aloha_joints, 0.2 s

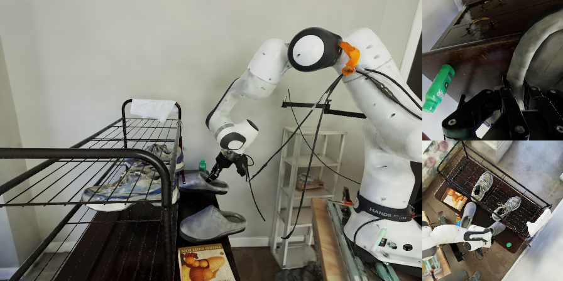R joints 7 36 -17 -117 124 171 -136, 596 -164 66, 53 -7 -84, -15 97 -18, 19. Camera 288 682 510, 33 -90 -27, -93 -36 5
[0.126, 0.622, -0.299, -2.035, 2.157, 2.993, -2.379, 0.21]

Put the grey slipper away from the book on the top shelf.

[0.121, 0.518, -0.357, -2.166, 2.162, 2.917, -2.463, 0.00]
